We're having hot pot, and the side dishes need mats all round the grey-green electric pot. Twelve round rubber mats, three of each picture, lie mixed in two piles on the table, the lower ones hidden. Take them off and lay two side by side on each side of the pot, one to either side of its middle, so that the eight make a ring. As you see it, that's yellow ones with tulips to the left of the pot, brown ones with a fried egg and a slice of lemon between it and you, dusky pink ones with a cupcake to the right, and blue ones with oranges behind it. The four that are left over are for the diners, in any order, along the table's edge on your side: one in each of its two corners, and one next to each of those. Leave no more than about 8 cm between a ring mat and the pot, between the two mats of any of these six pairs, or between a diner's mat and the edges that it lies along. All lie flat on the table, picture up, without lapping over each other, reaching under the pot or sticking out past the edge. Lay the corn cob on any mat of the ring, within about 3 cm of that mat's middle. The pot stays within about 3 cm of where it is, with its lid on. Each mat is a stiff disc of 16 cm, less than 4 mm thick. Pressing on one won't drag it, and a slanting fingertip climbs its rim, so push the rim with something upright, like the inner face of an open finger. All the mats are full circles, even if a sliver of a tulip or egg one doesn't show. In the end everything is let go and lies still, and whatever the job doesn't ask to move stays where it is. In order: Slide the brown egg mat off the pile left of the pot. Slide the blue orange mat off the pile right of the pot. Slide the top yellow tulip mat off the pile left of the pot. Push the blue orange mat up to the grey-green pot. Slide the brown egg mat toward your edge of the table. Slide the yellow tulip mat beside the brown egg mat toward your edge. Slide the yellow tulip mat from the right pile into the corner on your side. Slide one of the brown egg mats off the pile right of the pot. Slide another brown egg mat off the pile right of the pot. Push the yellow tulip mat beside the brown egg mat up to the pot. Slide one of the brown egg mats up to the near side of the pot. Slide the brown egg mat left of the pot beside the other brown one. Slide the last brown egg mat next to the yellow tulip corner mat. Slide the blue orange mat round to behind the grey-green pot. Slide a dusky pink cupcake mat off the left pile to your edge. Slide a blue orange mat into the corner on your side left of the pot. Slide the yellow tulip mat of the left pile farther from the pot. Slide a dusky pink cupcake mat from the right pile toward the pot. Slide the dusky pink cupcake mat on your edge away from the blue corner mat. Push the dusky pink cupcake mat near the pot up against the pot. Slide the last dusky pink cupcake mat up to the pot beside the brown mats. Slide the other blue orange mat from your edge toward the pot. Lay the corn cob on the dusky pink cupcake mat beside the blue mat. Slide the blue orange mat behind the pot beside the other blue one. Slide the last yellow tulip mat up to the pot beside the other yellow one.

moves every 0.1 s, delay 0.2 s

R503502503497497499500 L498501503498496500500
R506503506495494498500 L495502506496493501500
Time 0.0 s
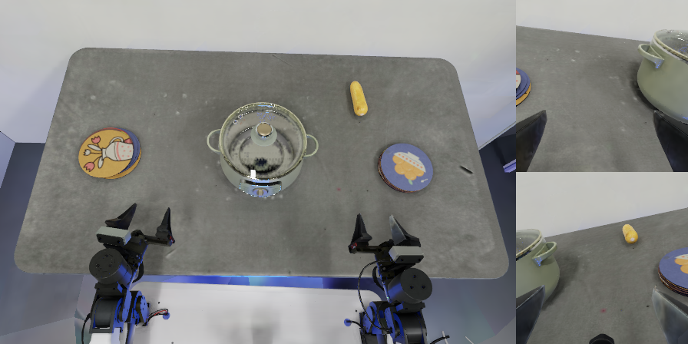C567 R577697306491516598596527505088 L441702312521524595597483483088

R507502509493489497500 L491500509494488502500
R506500511492486497500 L489498511494485501500
R508501513491483495500 L487499512493482501500
R509502514490482494500 L485499513492481500500
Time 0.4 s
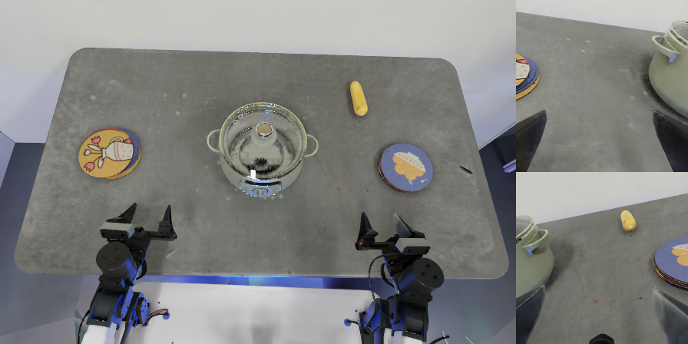C567 R581699309486527595596527507088 L440704314512533594598484493088

R511503515490482492500 L485499514492480499500
R512505514490482492500 L486500514491480499500
R512507514489482492500 L486500514491480498500
R512508513489482492500 L486501513491480497500
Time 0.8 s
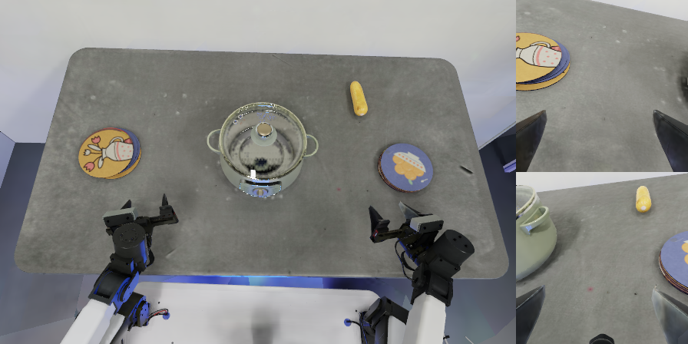C567 R586701315470542585595524522088 L436706319491545589598486517088

R512509513489483491500 L486504512491480497500
R512509512488483491500 L487505511491481496500
R513510512488484490500 L487504511491481496500
R514511511488484490500 L486504511491480495500
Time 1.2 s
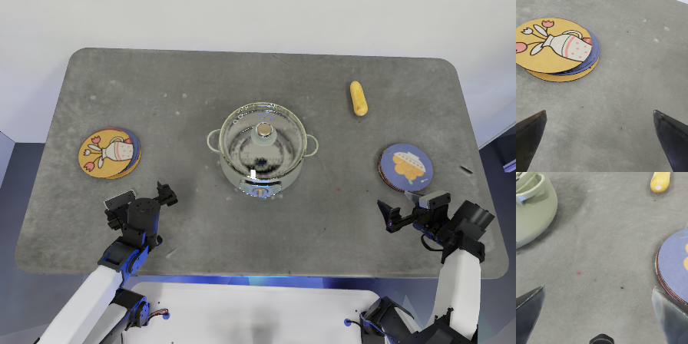C567 R592703321458558570590520538088 L431707325472556578590488542088

R514512511487484490500 L486505511491480495500
R514511512487485490500 L486506510490480495500
R513512511488485490500 L486506509491481494500
R514512511488485489500 L486506509491481494500
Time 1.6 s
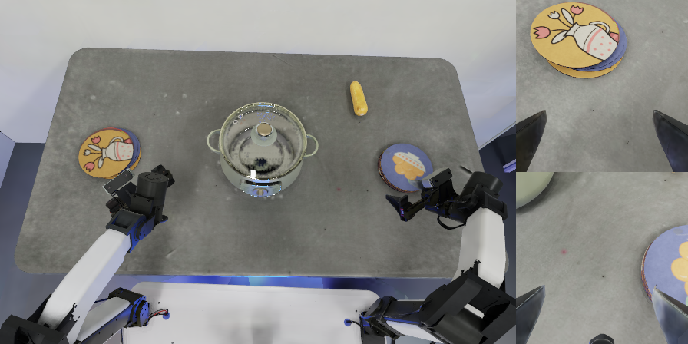C567 R599706327455573551584515552088 L427708331459567562576488563088

R514512511488485489500 L487506509492481493500
R514511511488485488500 L488507509492481492500
R514512510489486488500 L488507508492481492500
R514512510489486488500 L488507508492481491500
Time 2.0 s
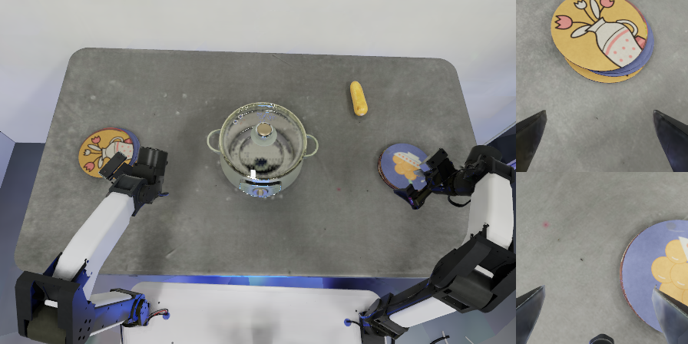C567 R606710333460586532575510566088 L423710336453577544558489581088

R515512510489486488500 L488508507493481491500
R515513510489486487500 L488508507493481491500
R515513510490486487500 L489508507493481491500
R515513510490486487500 L489507507494481490500
